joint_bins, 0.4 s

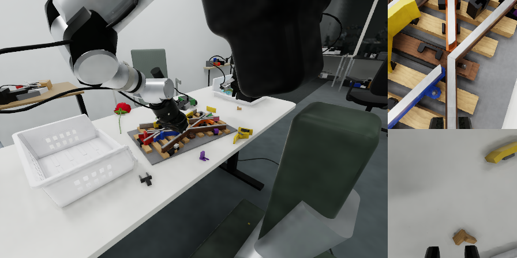R joints -12 -72 33 -113 -41 58 -120, 247 -369 116, 17 -5 -98, 96 -22 18, 25. L joints -44 51 -72 -101 45 33 101, 236 77 71, 11 -49 -86, -97 -22 1, 14. Camera -295 509 447, 62 -62 -48, -70 -71 0

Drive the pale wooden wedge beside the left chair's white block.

117 130 139 142 132 129 103 70 128 128 128 128 128 128 128 38
